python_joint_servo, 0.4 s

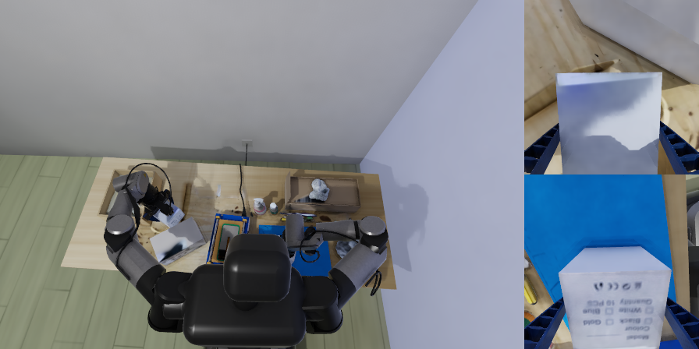R joints -71 -66 86 -135 114 -74 -75, 223 -157 85, 0 0 -100, -97 26 0, 100. L joints -64 67 -73 -45 -67 -79 43, 386 432 79, -13 -23 -97, -87 50 0, 100. Camera -11 -33 1299, 45 0 -89, 2 -100 2
right.servo_j([-1.247, -1.160, 1.495, -2.357, 1.989, -1.296, -1.302])
right.gripper.move(0.100)
left.servo_j([-1.110, 1.163, -1.272, -0.786, -1.176, -1.371, 0.743])
left.gripper.move(0.100)

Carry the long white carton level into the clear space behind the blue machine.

right.servo_j([-1.376, -1.214, 1.495, -2.414, 1.863, -1.296, -1.291])
right.gripper.move(0.101)
left.servo_j([-1.162, 1.197, -1.267, -0.777, -1.173, -1.441, 0.748])
left.gripper.move(0.101)
